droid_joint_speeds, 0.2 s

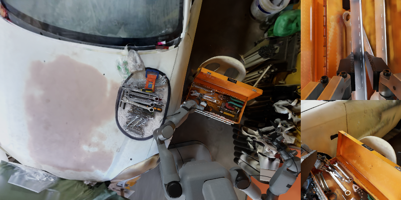R joints -124 55 121 119 66 -33 -56, 300 -457 132, 90 35 -26, 36 -93 -1, 100. L joints 159 88 -86 -64 -35 4 15, 572 -209 -290, 29 -58 -76, -73 38 -57, 15. Camera 514 274 1492, 5 -1 -100, -16 -99 0

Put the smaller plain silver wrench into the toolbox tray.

[0.00, 0.00, 0.00, 0.00, 0.00, 0.00, 0.00, 0.00, 0.16, 0.08, 0.05, 0.20, 0.05, -0.09, -0.05, 1.00]
